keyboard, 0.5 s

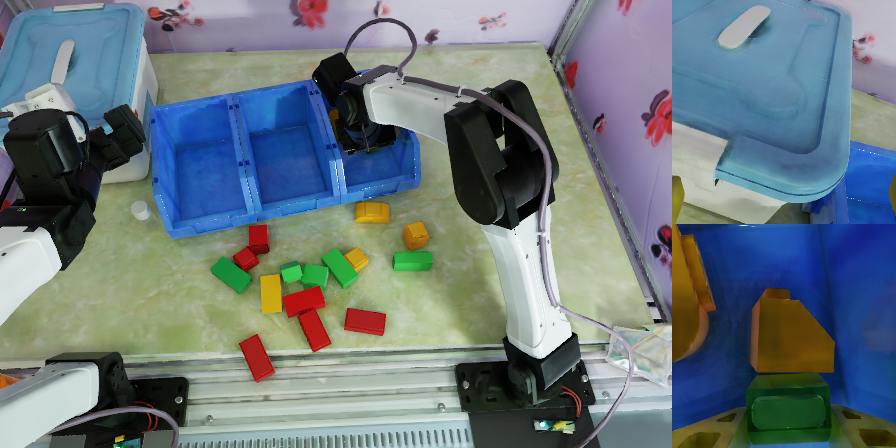R 69 674 575, 19 87 46, 96 -27 10, 31. L -371 509 457, -26 33 91, 91 -22 35, 93. Camera 707, 0 87 50, 100 0 0

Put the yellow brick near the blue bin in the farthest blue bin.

R> a3 r26 s4 z15
